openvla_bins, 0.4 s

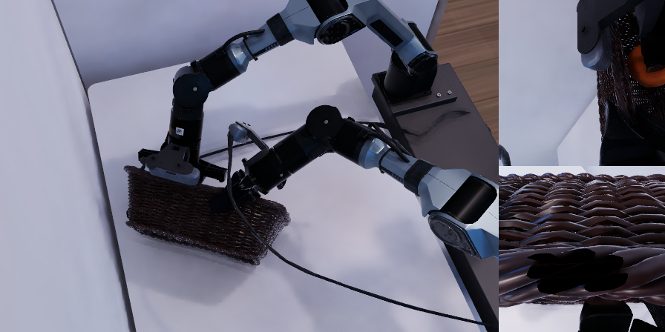R -130 62 1139, -14 89 43, -96 -23 17, 37. L -50 63 1047, -81 57 15, 16 -3 99, 14. Camera 1112, 0 -50 -87

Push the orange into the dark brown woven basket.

139 98 136 128 128 127 92 128 128 128 129 128 128 0
